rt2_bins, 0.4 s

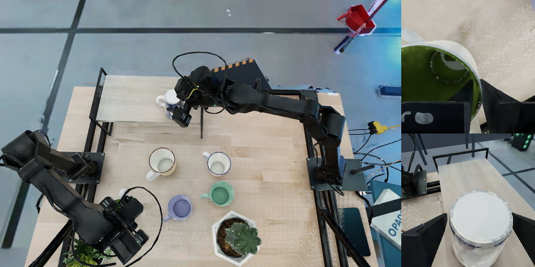R 209 111 232, 25 81 -53, 95 -30 -1, 77. L -193 254 96, 1 1 -100, -64 -77 -1, 7. Camera -171 5 899, 36 2 -93, 3 -100 -1

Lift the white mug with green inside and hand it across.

0 126 122 131 128 128 128 0 132 120 157 107 145 130 255
